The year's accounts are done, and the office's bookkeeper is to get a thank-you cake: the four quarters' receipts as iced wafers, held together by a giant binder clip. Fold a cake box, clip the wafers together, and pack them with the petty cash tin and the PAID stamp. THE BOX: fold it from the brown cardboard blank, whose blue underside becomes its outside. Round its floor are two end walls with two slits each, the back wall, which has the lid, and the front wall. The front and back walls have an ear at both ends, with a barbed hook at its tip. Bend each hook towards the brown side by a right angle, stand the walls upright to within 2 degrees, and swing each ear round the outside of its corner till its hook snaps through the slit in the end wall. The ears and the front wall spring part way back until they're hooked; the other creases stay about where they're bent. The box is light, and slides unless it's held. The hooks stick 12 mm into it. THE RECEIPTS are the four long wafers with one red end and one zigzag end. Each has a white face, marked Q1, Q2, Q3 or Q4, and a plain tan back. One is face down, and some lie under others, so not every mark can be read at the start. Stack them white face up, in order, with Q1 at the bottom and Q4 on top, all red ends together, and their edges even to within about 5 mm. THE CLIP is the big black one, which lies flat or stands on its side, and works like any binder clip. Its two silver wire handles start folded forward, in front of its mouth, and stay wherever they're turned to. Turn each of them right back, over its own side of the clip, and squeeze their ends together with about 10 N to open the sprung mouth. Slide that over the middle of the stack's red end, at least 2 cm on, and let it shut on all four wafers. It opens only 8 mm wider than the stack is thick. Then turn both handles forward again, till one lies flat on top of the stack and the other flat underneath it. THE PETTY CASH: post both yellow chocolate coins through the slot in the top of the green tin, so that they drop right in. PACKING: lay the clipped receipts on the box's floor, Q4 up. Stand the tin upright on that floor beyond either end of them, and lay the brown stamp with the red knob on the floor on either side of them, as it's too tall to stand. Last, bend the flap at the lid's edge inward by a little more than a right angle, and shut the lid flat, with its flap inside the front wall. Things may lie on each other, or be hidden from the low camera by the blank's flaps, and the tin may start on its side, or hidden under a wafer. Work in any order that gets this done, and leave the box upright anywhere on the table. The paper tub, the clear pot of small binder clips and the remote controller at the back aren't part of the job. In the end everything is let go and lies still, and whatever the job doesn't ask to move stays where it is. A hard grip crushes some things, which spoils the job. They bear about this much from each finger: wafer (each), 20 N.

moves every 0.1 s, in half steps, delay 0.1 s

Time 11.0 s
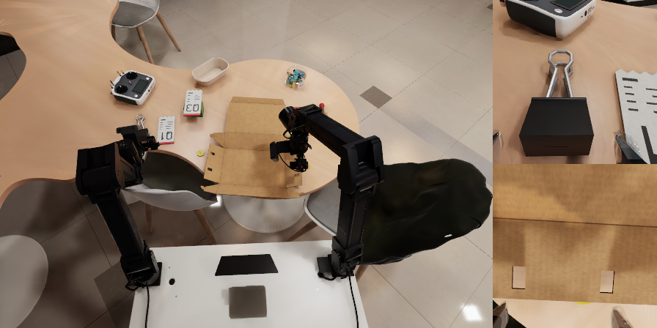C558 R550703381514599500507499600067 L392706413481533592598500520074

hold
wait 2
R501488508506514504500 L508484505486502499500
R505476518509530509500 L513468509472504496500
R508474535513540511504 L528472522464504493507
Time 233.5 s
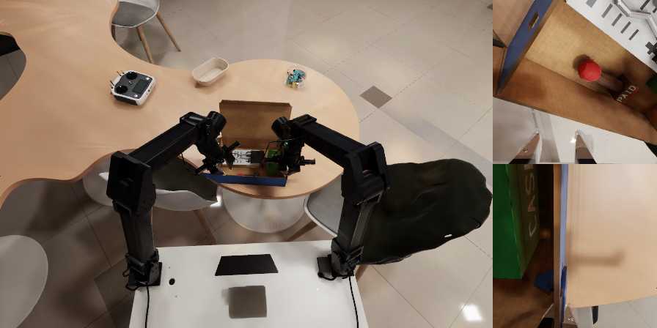C558 R538704367500600493600499494005 L483695364532595493580477555022

R500504504 L445502512495480518500
R500504504 L445504512495480518500
R500504504 L445506508495480520500
R500504504 L463506507497486514500
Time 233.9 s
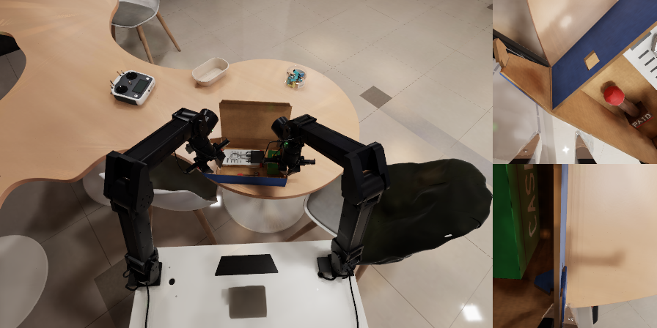C558 R538704367500600493600499494005 L473695366523597493574488566022

R500504504 L469506508497490512500
R500504504 L471506508497490510500
R500504504 L470508506497490512500
R500504504 L473506506499490510500
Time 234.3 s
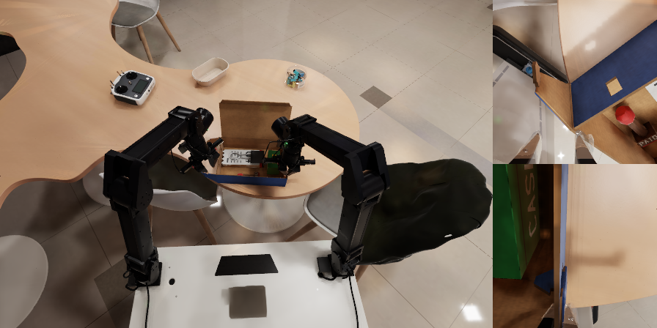C558 R538704367500600493600499494005 L468695367518598492570493571022

R500504504 L477504506499492510500
R500504504 L479504507499492508500
R500504504 L479506507499494508500
R500504504 L479506507497494508500
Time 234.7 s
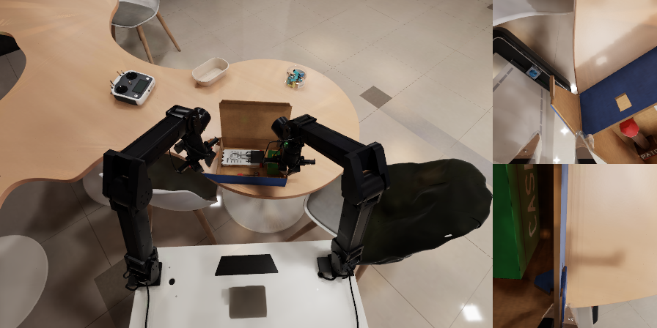C558 R538704367500600493600499494005 L465696367515599492567496574022

R500504504 L482506505497494508500
R500504504 L488504503500496506500
R500504504 L492504503
R500504504 L496502504
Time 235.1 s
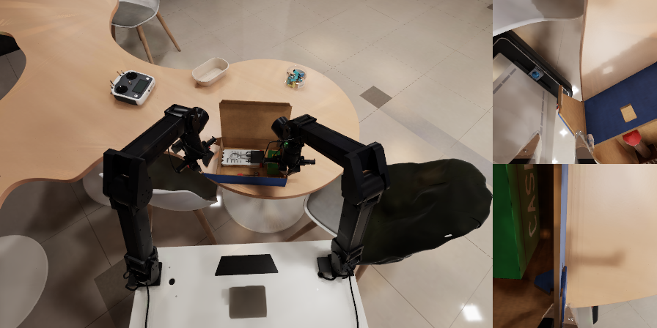C558 R538704367500600493600499494005 L464696367513599491566498575022

R500504504 L496502504
R500504504 L496502504
R500504504 L494504504
R500504504 L496502502
R500504504
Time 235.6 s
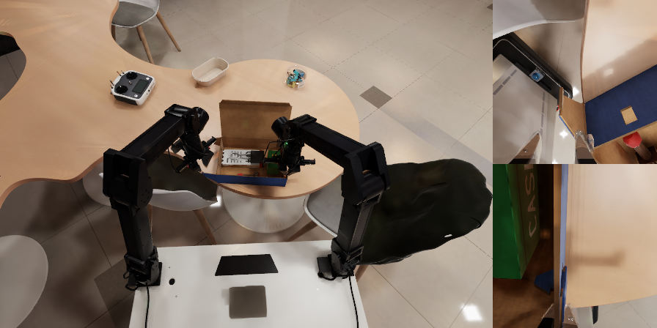C558 R538704367500600493600499494005 L463696368512599491566499575022

R500504504
R500504504
R500504504
R500504504
R500504504
R500504504 L496514506
R500504504 L491526509
R500504504 L489534511
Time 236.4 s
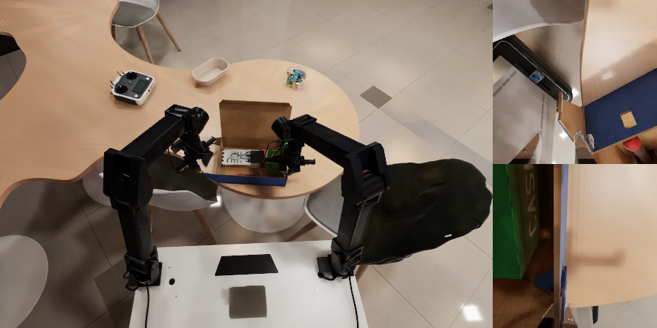C558 R538704367500600493600499494005 L462698368512599491565499576022

R500504504 L491532509
R500504504 L495534508
R500504504 L500534504
R500504504 L500522502
